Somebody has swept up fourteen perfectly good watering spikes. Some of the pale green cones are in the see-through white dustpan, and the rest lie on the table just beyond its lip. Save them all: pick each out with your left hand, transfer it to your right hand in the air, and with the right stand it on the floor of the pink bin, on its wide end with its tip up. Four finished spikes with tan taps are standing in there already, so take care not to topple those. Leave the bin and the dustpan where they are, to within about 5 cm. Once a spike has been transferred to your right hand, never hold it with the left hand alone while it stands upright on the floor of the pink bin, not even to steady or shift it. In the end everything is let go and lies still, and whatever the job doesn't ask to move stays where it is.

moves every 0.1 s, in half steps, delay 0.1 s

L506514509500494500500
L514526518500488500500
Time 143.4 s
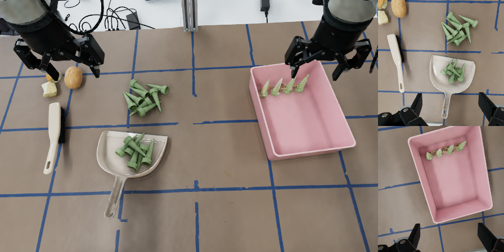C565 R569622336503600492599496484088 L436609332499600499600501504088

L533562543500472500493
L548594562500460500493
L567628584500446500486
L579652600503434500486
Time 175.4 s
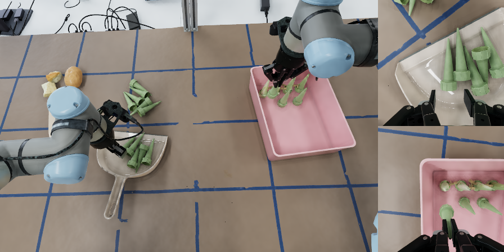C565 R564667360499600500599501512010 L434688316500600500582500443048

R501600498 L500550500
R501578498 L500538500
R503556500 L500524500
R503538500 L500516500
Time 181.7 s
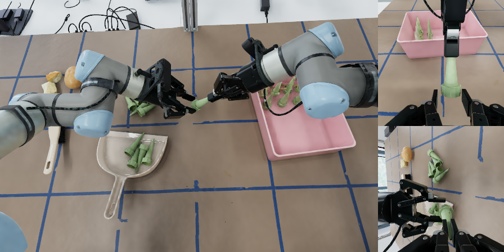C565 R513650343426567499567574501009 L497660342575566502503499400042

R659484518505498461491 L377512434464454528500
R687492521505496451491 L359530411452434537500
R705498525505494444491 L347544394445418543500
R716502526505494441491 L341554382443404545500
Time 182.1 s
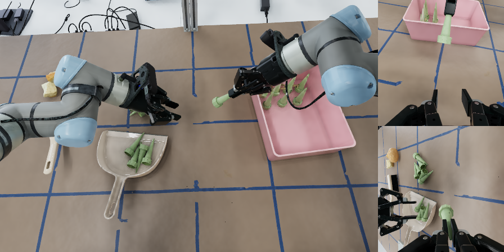C565 R532650345438578500578562503009 L482662334566575505525485404042

R721504527504494438491 L338560377445396546500
R723504527504492438491 L336564373451388545500
R725504528504492438491 L334564371456384545500
R725504528504492438491 L345562377464388541500
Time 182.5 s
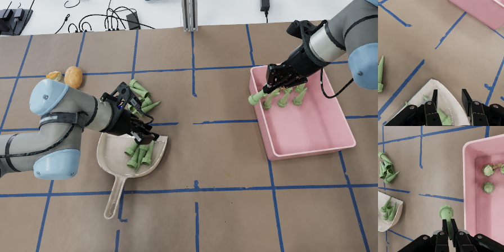C565 R558651348460592500592540506009 L463669319546588511566474430042

R725506528502492438491 L354558384472392537500
R713506526502494441491 L382546408481412528500
R700506524501494446491 L407536427486430522500
R663504521501496456491 L439524451492454514500
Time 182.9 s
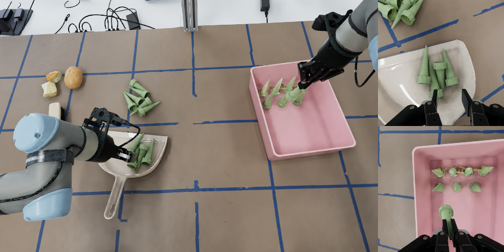C565 R584652352484599500598516510009 L447675307527595516592480466042

R629502515501496466491 L462514471496472509500
R587500511501498476491 L479508484498486506500
R552498507501498486491 L489506492499492502500
R529496505500498493491 L494504495
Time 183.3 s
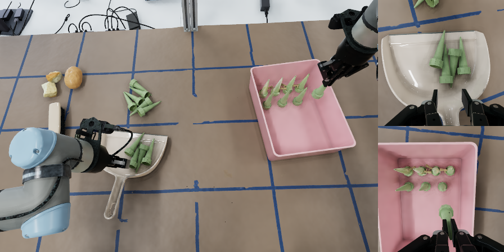C565 R598653353498600500599502511009 L442677303522596517596483477042

R516496502 L497502498
R509496502
R506496502
R504496501
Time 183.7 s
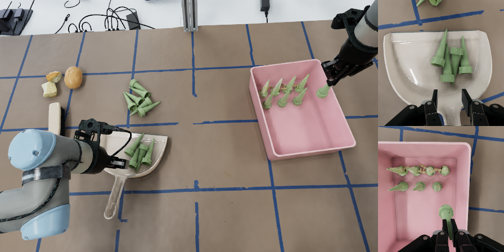C565 R600653353499600500599501512009 L442677303521596517596483479042

hold
hold
hold
hold
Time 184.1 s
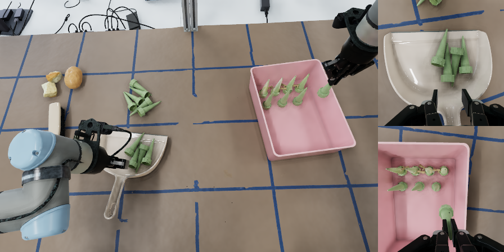C565 R600652353499600500599501512009 L442677303522596517596482478042

hold
R499512502 L503510502
R499524502 L505520504
R499556502 L511542508500498503500
R500584500 L514562511
R500612500 L518574513
R498630499 L518582513
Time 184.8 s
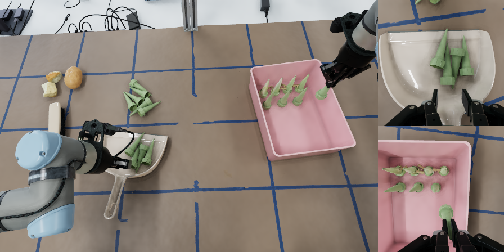C565 R600659354500600500599500512009 L443682304521596518596483479042

R498630499 L517574510
R500624497 L514564508
R500600497 L511548506
R500578497 L508536503
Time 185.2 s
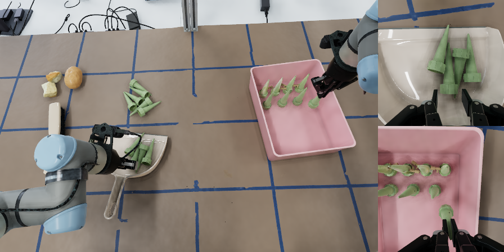C565 R600674354500600500599500512009 L445691306520596518596483479042

R500556497 L505524504
R498538499 L502516501
R498524499500502500523 L500508500500500500460
R498516499500502500523 L501504498500500500460
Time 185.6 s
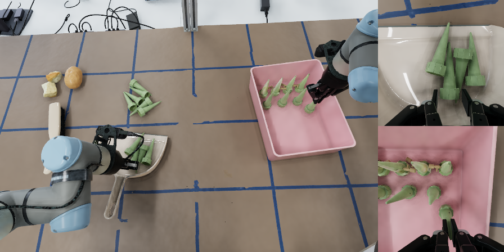C565 R600680354500600500599500512009 L446694306520596518596483479042

R498510499500502500523 L500502497500500500460
R498508499500500500523
R498506499500500500515 L500500497500500500470
R498504499 L500500497500500500470
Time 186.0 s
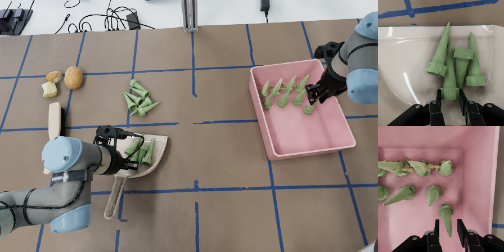C565 R600681354500600500599500511032 L446694306520596518596483479030

L500500500500500500470
hold
R500492500 L498492499
R500482500 L497484498
R500446500 L498456499500502497490
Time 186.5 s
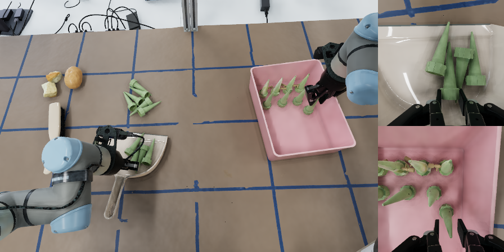C565 R600681353499600500599501511032 L446693306520596518596483479030

R497412500 L503430502500506497490
R473382499501502508500 L530408523504526491490
R448364496499502517500 L556394542508544483490
R397374487499504534500 L598396572515572474490
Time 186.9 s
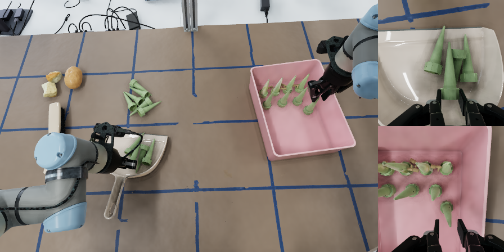C565 R599673353498600500599502511032 L447687306523596517595482475030

R353388482498506549500 L633404593524594465490
R315406475498506562500 L659412611534610458490
R292420473498508569500 L675420620543618453490
R276428471497508573500 L683424626554618448490
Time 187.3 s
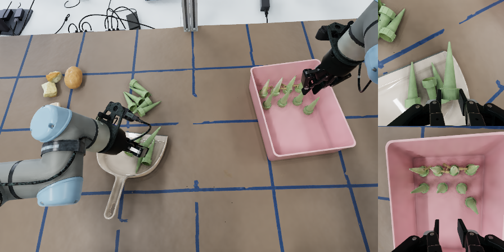C565 R583660351480598499598520509032 L461676316541590513577474442030

R270432469495508576500 L686428629562616444490
R266434468494508578500 L677432624567606445490
R266434468494506578500 L669436618570598445490
R275438469495506576500 L639446598559576455490
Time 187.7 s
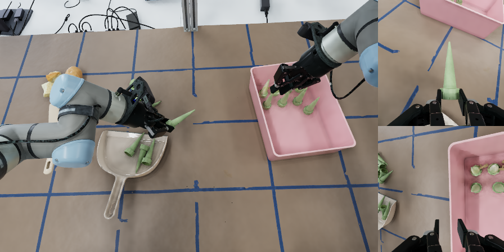C565 R552652347447585499585553505032 L485666333567574506529482406030

R286440471496506572500 L612456577549560462490
R325450475495504559500 L574470551534538475490
R362458480497504548500 L544482531520522483490
R410472487497502530500 L524490518512512491490
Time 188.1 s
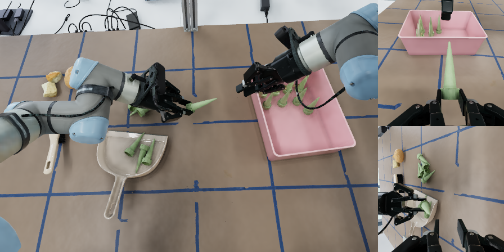C565 R528645344426567498567574502032 L498662342578562502504498400030

R446482492498502519500 L511494508506506495490
R471490495498502509500 L506496505
R487494498 L503496502
R493496500 L503498502
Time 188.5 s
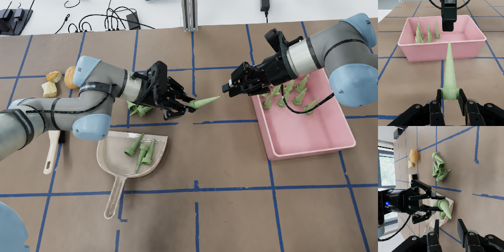C565 R521643343421561499561579501032 L499661342580560502502500400030

hold
hold
hold
hold
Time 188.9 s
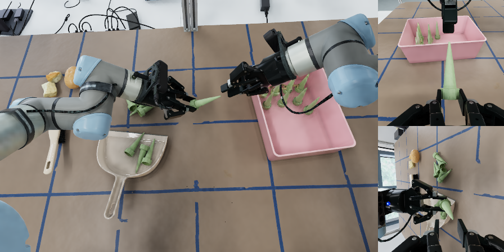C565 R521643343421561499561579500032 L499661343580560502502501400030

hold
R497508500502500507500
R493518500503500512500
R478536499503502520500
R463554499502502524500
R448558498500502520500
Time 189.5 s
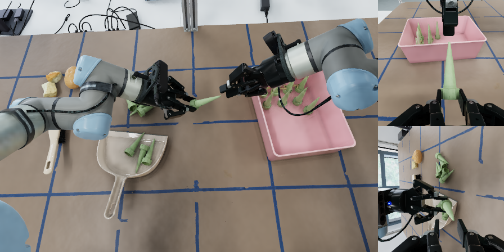C565 R519645343417556500556583501032 L499661343580560502502501400030

R438558498501502516500
R444546498500502510500
R454536498
R471524498499500502468
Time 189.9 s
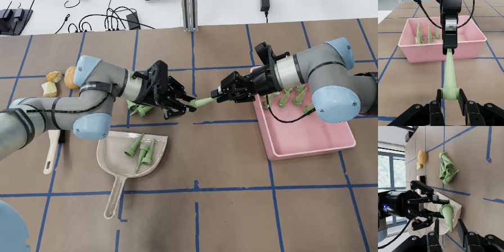C565 R512651343414551501551586501032 L499661343580560502502501400030

R484514498500500500468
R494508498500500500468
R498506499
R501504498500500500480
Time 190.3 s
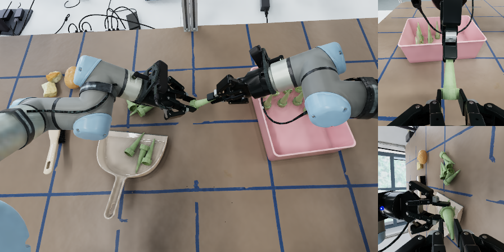C565 R510653343414551501551586501010 L499661343580560502502501400030

R501504498500500500490
R501504498499500502490 L500498500500500500514
R500502500499500502490 L499498502500500500512
R510498500498500499490 L487494500500500500512
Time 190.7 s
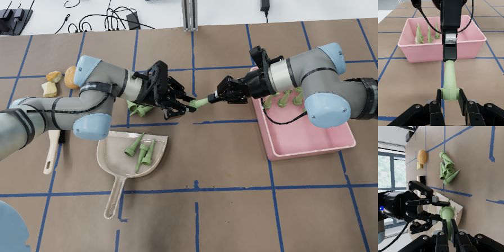C565 R510653343414551501551586501010 L499661343580560502502500400030

R520494500 L477490500499500502512
R552488504500500487490 L446488492491494508511
R580482508501498478490 L418492483482488514500
R623482513505498461490 L379508464464472531500
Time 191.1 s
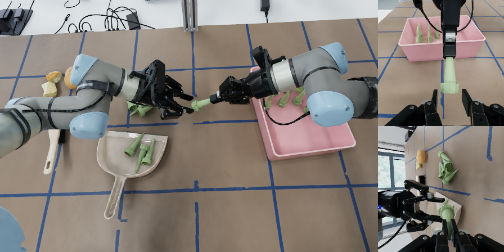C565 R514653343415553500553585500010 L496660342579562501503499400042

R655486517506496446490 L350526446448458546500
R683492521505494431490 L328546429436440562500
R700496524506494419490 L314560417427426573500
R711498527505492414490 L305568410430414580500
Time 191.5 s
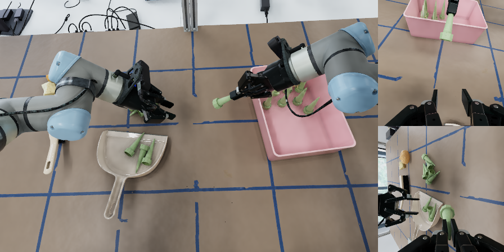C565 R529652345427568500568573503010 L480662337567574500519482404042

R718498527506492409490 L301572404432406584500
R721498530506492409490 L307570406443404582500
R722496528505492408490 L317566411451404581500
R709494528503492414490 L349554428465420566500
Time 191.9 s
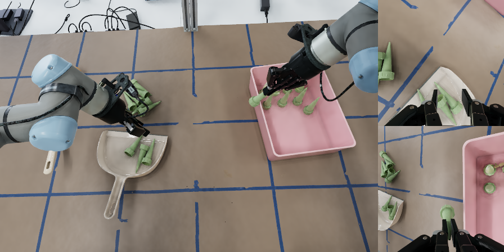C565 R555653348456590499590544507010 L457671326540592496560470426042

R696494526503492420490 L381542442474436553500
R659492523502494434490 L421528462485458536500
R624496519502496448490 L451516478491474521500
R582494514501498466490 L474510488496486512500
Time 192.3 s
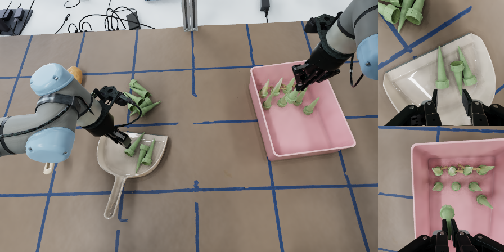C565 R580653351491600499599509510010 L441677318517598492585481451042

R548496509501498478490 L486504495498494506500
R525496507501498488490 L494502498
R512496504 L496502499
R506496505
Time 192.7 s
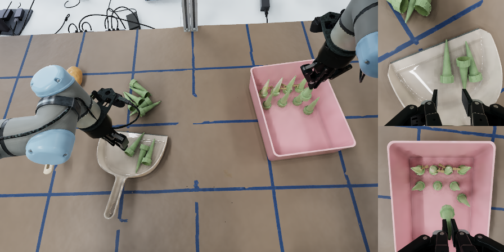C565 R586653351499600499599501511010 L440677317515598491587483454042

R503496502
R502496504
hold
hold
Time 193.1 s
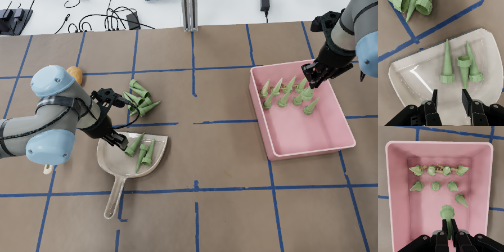C565 R586652352500600500599500512010 L439677317515599491587483454042

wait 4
R498514499 L503510500
R498524499502500504490 L506520499
R498556499502502507490 L510542497500498500500
R498582499504502508490 L512562494
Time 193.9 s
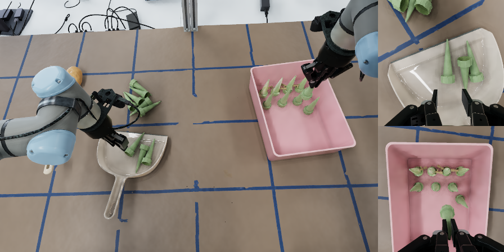C565 R586653352500600500599500512010 L439678317515599491587483454042

R500608500504502508490 L515574494
R500628500502500507490 L515582494
R501626498 L513574492
R501620498 L512564494
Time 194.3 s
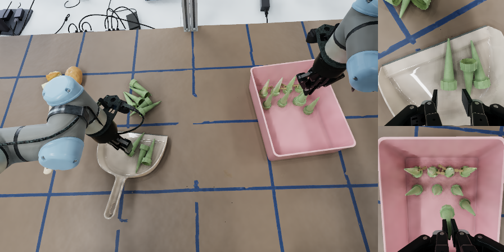C565 R586667352496600502599504511010 L441688317515599491587483454042

R501596496 L509548494
R501576496 L506534495
R500552497 L505522496
R501536498 L504514498
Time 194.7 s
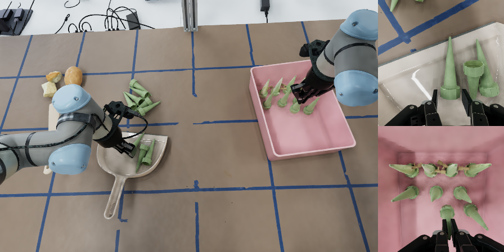C565 R586677352496600502599504512010 L442693316515599491587483454042

R501522498500500500522 L503506500500500500460
R501514498500500500522 L503502500500500500460
R501508498500500500522 L501500498500500500460
R501506498500500500522
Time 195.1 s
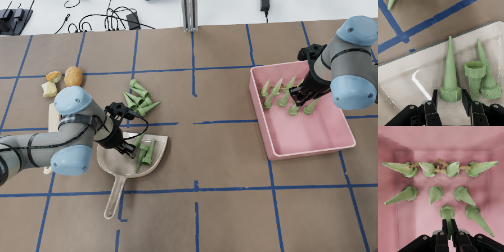C565 R586680352496600502599504512016 L442694316515599491587483454031

R501504498500500500515 L500500500500500500469
L500500500500500500470
L500500500500500500470
R501492498 L500492500
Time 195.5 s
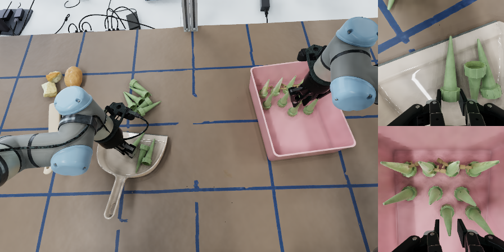C565 R586681352496600502599504512032 L442694316515599492587483454030

R500486500 L499484502
R500456500 L502456504501502498490
R500428500 L504430508502504497490
R483396499501502506500 L532408524506518485490
R465376496500502513500 L557394534511530476490
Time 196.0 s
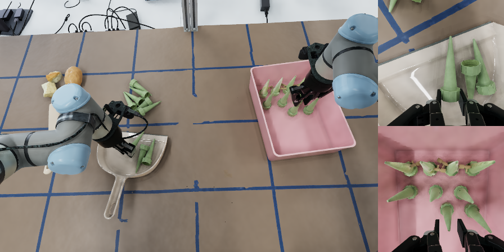C565 R586676352495600502599504512032 L443689316516598491587482453030

R424374490499504524500 L603396553520552460490
R390380487498504539500 L639404568528568446490
R351396482497506550500 L668412580540582437490
R323408479496506562500 L686420586548588433490
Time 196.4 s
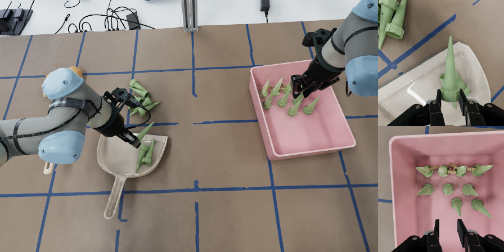C565 R577662351484599501598516510032 L456677323532595494570473434030

R305418475495508566500 L695426590558590431490
R295422472494508571500 L701426592563588430490
R291424472493508572500 L692430588566580432490
R289426470492506574500 L683434583568574436490
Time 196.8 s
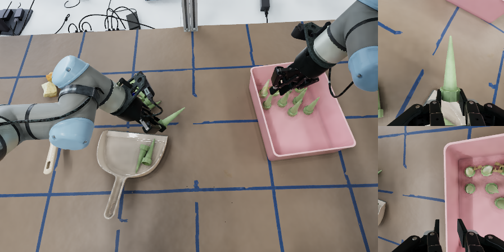C565 R553653348457590500590543506032 L479669333557582499532476408030

R301432472492506570500 L648446570559558449490
R312434473493506565500 L617456554549544459490
R349446478494504554500 L577470538533528473490
R381456482496504542500 L546482522520516483490
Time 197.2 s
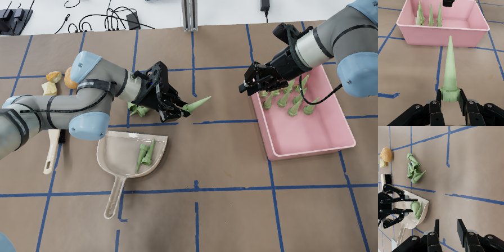C565 R529645345433574499574567502032 L497663341573569501506495400030

R421470488497502528500 L525490514512508491490
R453482492498500516500 L511494508506504495490
R474490495498500509500 L505496506
R487494498 L502498504
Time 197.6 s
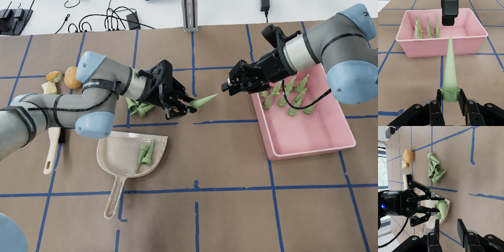C565 R521642343425567499567575501032 L500662342575566501503499400030

R493496500
R496498499
hold
hold
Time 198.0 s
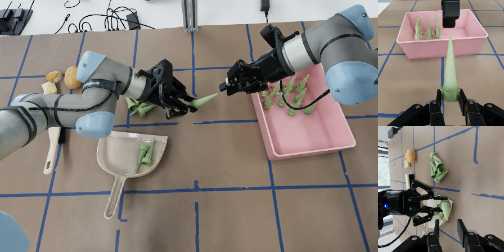C565 R520642343424565499565576501032 L500661343576565502502500400030

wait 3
R494506501
R486514499
R468530499501500498500
R454544498
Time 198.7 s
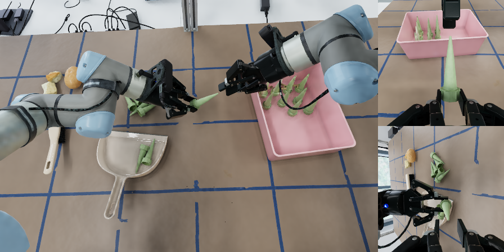C565 R518642343424565499565576501032 L500661343576565502502500400030

R445552496500502497500
R442554496
R452546497
R464536498
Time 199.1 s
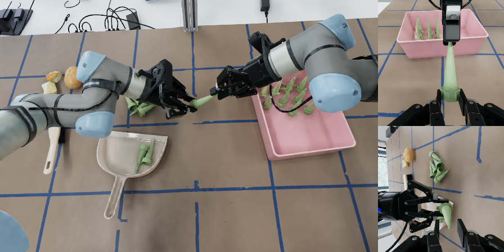C565 R513647343425566499566575501032 L500661343576565502502500400030

R477524497501500498468
R488514499501500498468
R494508498501500498468
R498504499
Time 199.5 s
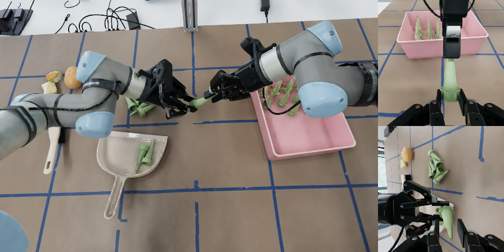C565 R509651343425567499567575501019 L500661343576565502502500400030

R500502500500500500481
R501500498500500500490
R501500498500500500490 L500500500500500500514
R501500498500500500490 L500500500500500500512
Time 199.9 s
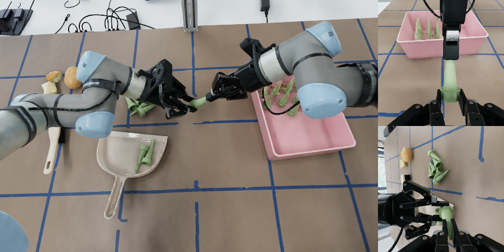C565 R509651343426567500567574501010 L500661343576565502502500400030

R510494500 L490494500500500500512
R519488502 L482488501500500500512
R550482503501498488490 L454486505492494507510
R580476508503498480490 L428486508486488512500
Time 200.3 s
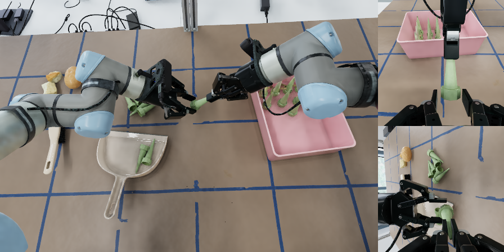C565 R510651343426567499567574501010 L499661343576565502502500400043

R622480515505496461490 L400498519470470523500
R655488520506494446490 L378508528456454532500
R683496523506494432490 L371522535441432541500
R702504525506492422490 L367532540431414545500
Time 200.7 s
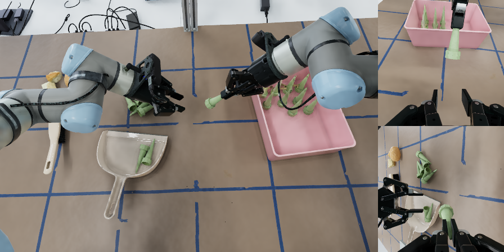C565 R525649344438579499579562503010 L487661345568573502516487402042

R712508528506492416490 L370538542428398546500
R719510528505490411490 L375540543428388546500
R709508528504490415490 L377542542431380545500
R696506526503490420490 L380544542435374543500
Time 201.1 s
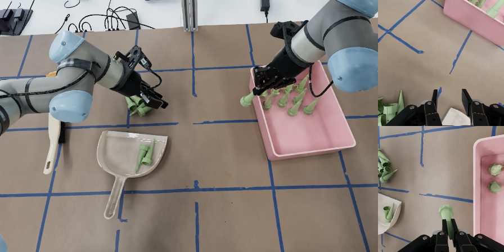C565 R551651347470595499595530508010 L471665350552586503559467426042

R659504523501492436490 L381544541440370542500
R625504517502494448490 L381544541446366542500
R583500513503496467490 L383544542454364541500
R551500509502498481490 L383544542461362541500
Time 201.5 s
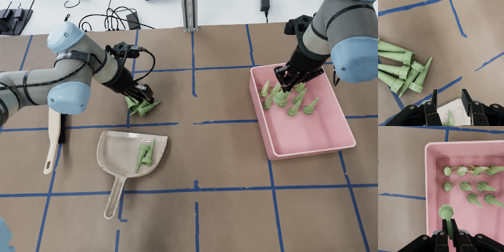C565 R569652350496600499599504511010 L457671354533594503592468477042

R526498505500500490490 L390540539470368540500
R512498504 L395538539477376537500
R508498503 L414530530484398531500
R503498502 L433524525489420524500
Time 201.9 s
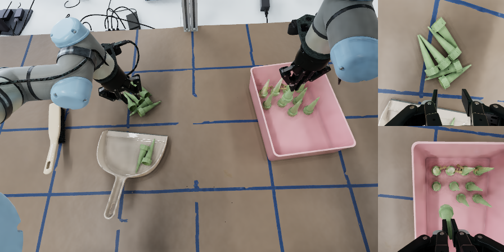C565 R572652350500600500599500511010 L444676359515599504594484532042

L457516517494448515500
L474510511497468510500
L488506506499484504500
L495504504500492503500
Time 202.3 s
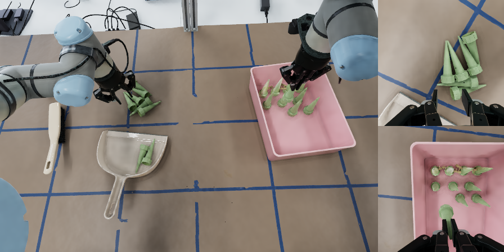C565 R572652350500600499599500511010 L439677361508600504585491551042

L498502503
hold
hold
hold
